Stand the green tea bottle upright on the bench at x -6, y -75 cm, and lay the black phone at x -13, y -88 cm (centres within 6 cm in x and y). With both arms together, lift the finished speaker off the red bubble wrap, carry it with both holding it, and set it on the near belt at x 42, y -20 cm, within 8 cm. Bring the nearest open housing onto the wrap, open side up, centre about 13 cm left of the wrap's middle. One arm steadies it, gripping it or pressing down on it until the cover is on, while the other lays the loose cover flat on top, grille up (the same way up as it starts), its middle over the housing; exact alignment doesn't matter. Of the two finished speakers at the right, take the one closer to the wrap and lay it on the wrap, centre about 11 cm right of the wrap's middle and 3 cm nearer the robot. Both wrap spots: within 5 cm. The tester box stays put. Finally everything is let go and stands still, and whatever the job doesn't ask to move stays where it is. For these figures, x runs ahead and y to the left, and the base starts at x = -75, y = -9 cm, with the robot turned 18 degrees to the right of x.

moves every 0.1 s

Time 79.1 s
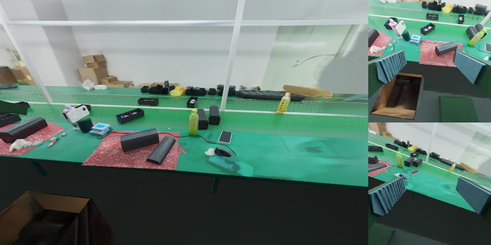C530 R615534285500534594596473510086e682556207 L379535328502562578600497500086e316518223 E500532

B500500499 E500579
R499498499 E500579
R499498499 E500536
hold
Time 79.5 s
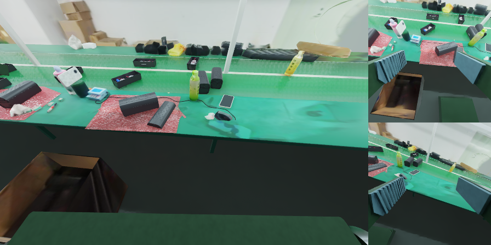C544 R620531283500534594596473510086e687553204 L384532326502562578600497500086e321515220 E500546

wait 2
B504503499
B507507499
B511510499
B514512498
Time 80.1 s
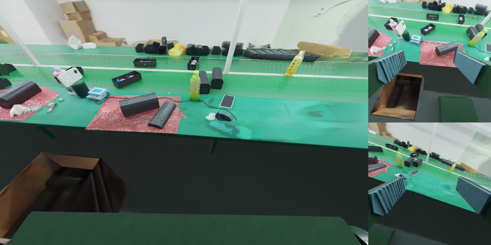C546 R617530282500534594596473509086e685552204 L381531326502562578600497500086e318514220 E500546

B515512498
B515512498
B515512498
B514513498
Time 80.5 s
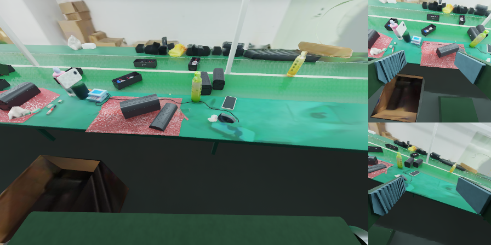C546 R618531284499534594596473511086e686553206 L381532324501562578600497502086e319515218 E500546

B514513498
B514513498
B515513498
B515512498
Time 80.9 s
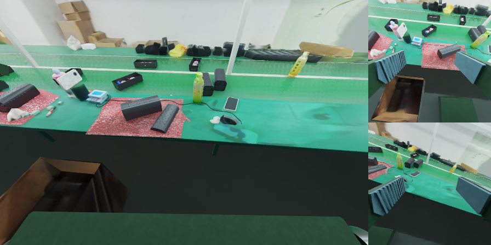C545 R616529283500534594596473509086e683551204 L380530326502562578600497500086e317513220 E500546

B515512498
B515512498
B514513498
B514513498
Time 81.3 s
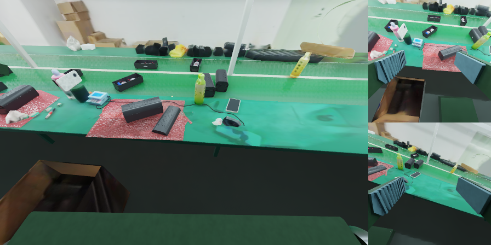C546 R618535284500534594596473510086e685557206 L381536326501562578600497501086e319519221 E500546

B514513498
B515513498
B515512498
B515512498
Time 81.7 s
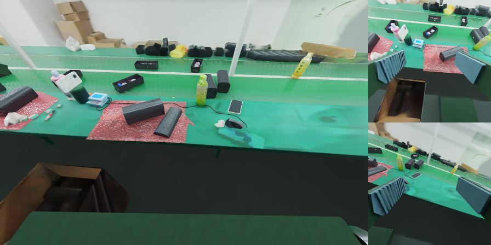C546 R617530283499534594596473511086e686552206 L381531323501562578600497502086e319514217 E500546

B515512498
B514513498
B514513498
B514513498
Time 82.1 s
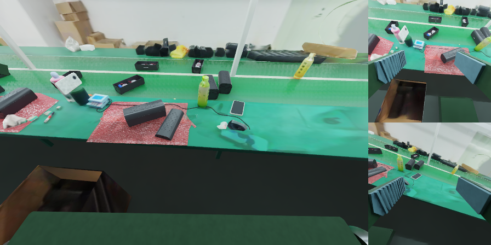C546 R619532283500534594596473510086e687554205 L383533325501562578600497501086e320516219 E500546

B515513498
B515512498
B515512498
B515512498
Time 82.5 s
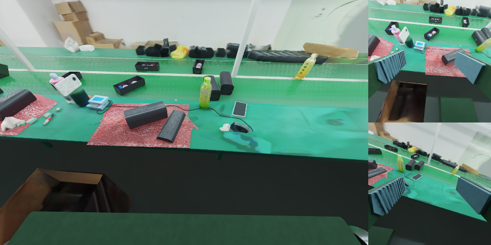C546 R618528278500534594596473510086e685550200 L381530321501562578600497501086e318512215 E500546

B515513498
B514513498
B514513498
B514513498
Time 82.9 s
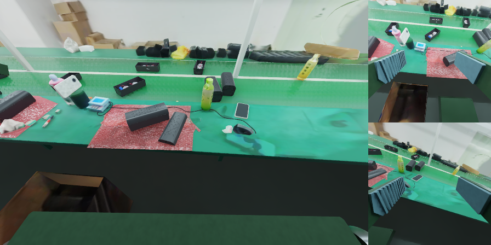C545 R619534284499534594596473510086e687555206 L382535325501562578600497501086e320518219 E500546

B515512498
B515512498
B515512498
B515513498
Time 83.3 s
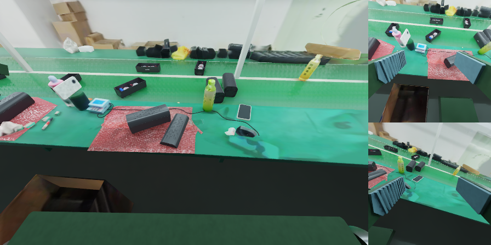C545 R615529282500534594596473510086e683551204 L379530323501562578600497501086e317513217 E500546

B514513498
B514513498
B514513498
B515512498
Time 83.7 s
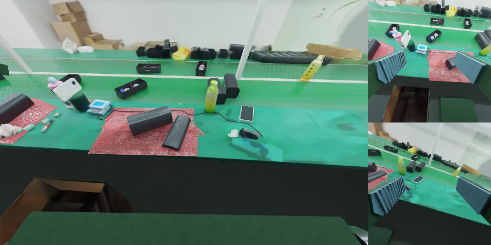C546 R618531283500534594596473510086e686553205 L381532324501562578600497501086e319515218 E500546

B515512498
B515512498
B515513498
B514513498
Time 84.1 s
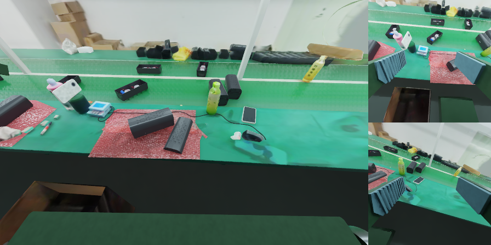C545 R621531284500534594596473510086e689553206 L385532326501562578600497501086e322515220 E500546

B514513498
B514513498
B515512498
B515512498
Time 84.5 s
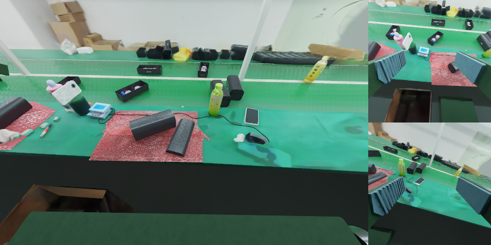C545 R617530282500534594596473509086e684552204 L380532325502562578600497500086e317514220 E500546

B515512498
B515513498
B515513498
B515513498
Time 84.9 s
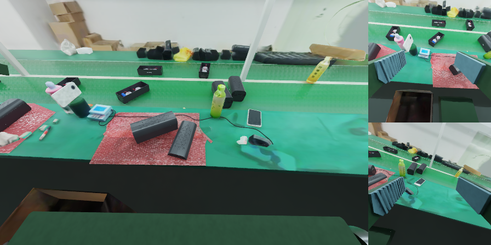C545 R618527281500534594596473510086e685549203 L381528324501562578600497501086e318511218 E500546

B514513498
B514513498
B514512498
B515512498
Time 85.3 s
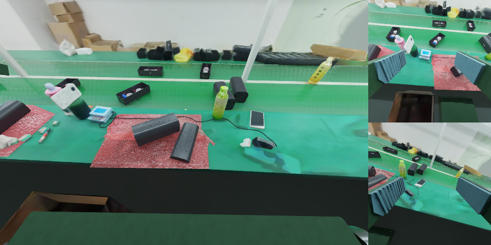C546 R621530278500534594596473510086e688552200 L384531321502562578600497501086e321514215 E500546

B515512498
B515513498
B515513498
B514513498
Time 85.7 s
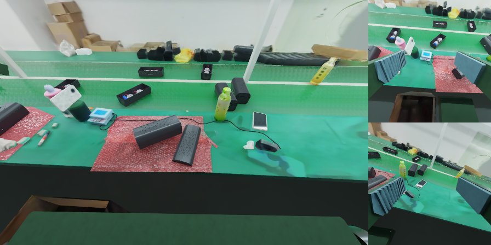C546 R615530282501534594596473509086e682551203 L379531326502562578600497500086e316514221 E500546

B514513498
B514512498
B515512498
B515512498
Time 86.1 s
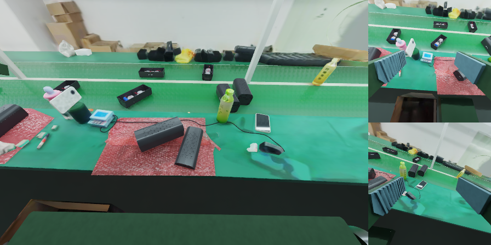C546 R617530282500534594596473510086e685552204 L381531325501562578600497501086e318514219 E500546

B515513498
B515513498
B514513498
B514513498
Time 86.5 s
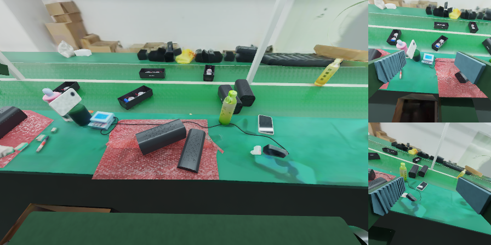C545 R619529284499534594596473510086e687551207 L382530325501562578600497501086e320513219 E500546

B514513498
B515512498
B515512498
B515512498
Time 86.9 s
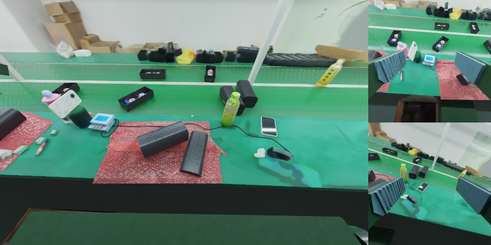C545 R617531283501534594596473509086e684552204 L381532327502562578600497500086e318515221 E500546

B515513498
B514513498
B514513498
B514513498
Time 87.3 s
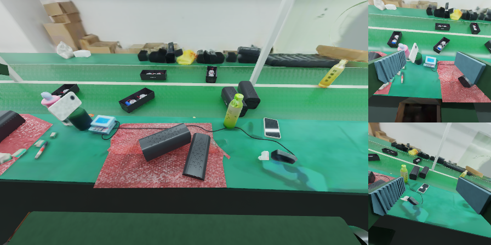C545 R620530284500534594596473509086e687552206 L384531327502562578600497500086e321514222 E500546

B515512498
B515512498
B515512498
B515513498
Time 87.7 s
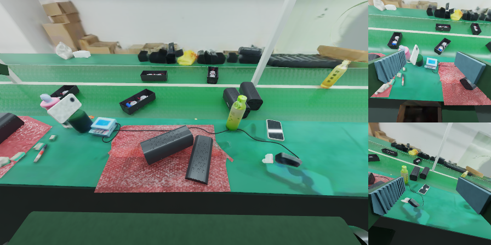C545 R616530280501534594596473509086e683552202 L380531325502562578600497500086e317514219 E500546

B514513498
B514513498
B514513498
B515513498
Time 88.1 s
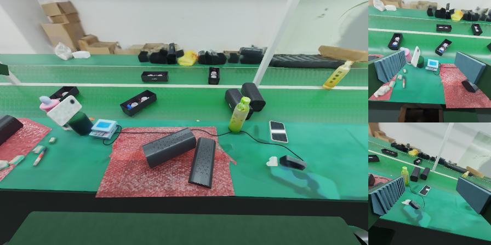C545 R615528282501534594596473509086e682549204 L379529326502562578600497500086e316512221 E500546

B515513498
B515512498
B515512498
B514512498
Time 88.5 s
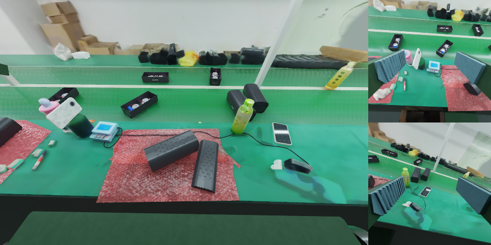C546 R617533281500534594596473509086e684555202 L381534324502562578600497500086e318517218 E500546

B514513498
B514513498
B515513498
B515513498
